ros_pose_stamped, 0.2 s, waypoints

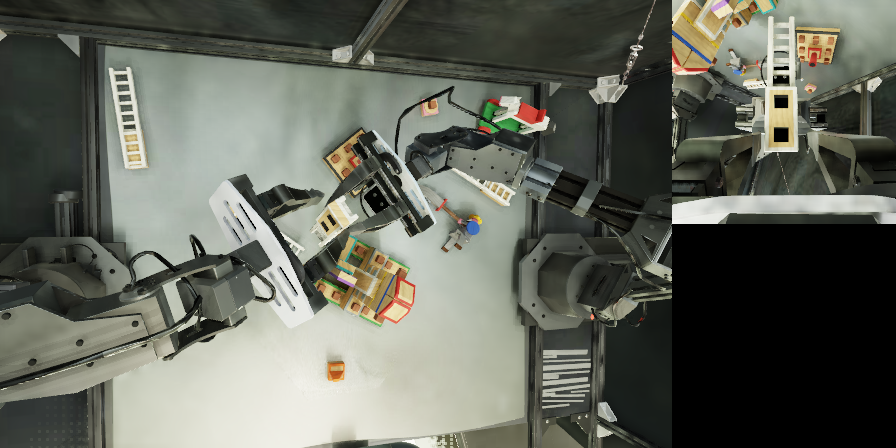R 137 78 243, -50 85 18, 82 53 -20, 31. L 136 100 282, 30 -72 -63, 82 53 -21, 42. Camera 144 198 711, -3 -24 -97, 1 -97 24
right_pose: {position: {x: 0.1372, y: 0.0779, z: 0.2430}, orientation: {x: -0.373, y: -0.520, z: -0.309, w: 0.703}}
right_gripper: {position: 0.0309}
left_pose: {position: {x: 0.1361, y: 0.1004, z: 0.2819}, orientation: {x: 0.389, y: 0.814, z: -0.285, w: 0.323}}
left_gripper: {position: 0.0419}

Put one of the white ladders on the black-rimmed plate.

right_pose: {position: {x: 0.1037, y: 0.0449, z: 0.2241}, orientation: {x: -0.346, y: -0.646, z: -0.199, w: 0.651}}
right_gripper: {position: 0.0000}
left_pose: {position: {x: 0.0369, y: 0.1533, z: 0.2750}, orientation: {x: 0.281, y: 0.907, z: -0.276, w: 0.147}}
left_gripper: {position: 0.0425}
